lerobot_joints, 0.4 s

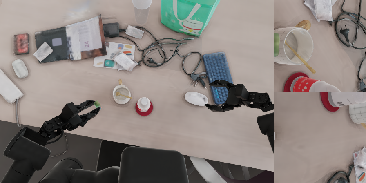R joints -17 -66 33 -90 -31 -2 63, 420 -243 115, 8 79 -61, 99 -10 0, 96. L joints 67 36 44 -157 33 39 -30, 257 244 183, 57 -50 -65, -66 -75 0, 27. Camera 154 42 1155, 20 4 -98, 18 -98 0
{"right_j1.pos": -17.4, "right_j2.pos": -65.6, "right_j3.pos": 33.5, "right_j4.pos": -90.0, "right_j5.pos": -30.6, "right_j6.pos": -2.2, "right_j7.pos": 63.5, "right_grip.pos": 89, "left_j1.pos": 66.9, "left_j2.pos": 36.1, "left_j3.pos": 43.7, "left_j4.pos": -157.3, "left_j5.pos": 32.8, "left_j6.pos": 38.7, "left_j7.pos": -29.6, "left_grip.pos": 25}

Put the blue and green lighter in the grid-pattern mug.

{"right_j1.pos": -17.4, "right_j2.pos": -65.6, "right_j3.pos": 33.5, "right_j4.pos": -90.0, "right_j5.pos": -30.6, "right_j6.pos": -2.2, "right_j7.pos": 63.5, "right_grip.pos": 89, "left_j1.pos": 58.5, "left_j2.pos": 41.9, "left_j3.pos": 37.8, "left_j4.pos": -157.4, "left_j5.pos": 36.8, "left_j6.pos": 45.5, "left_j7.pos": -22.6, "left_grip.pos": 18}
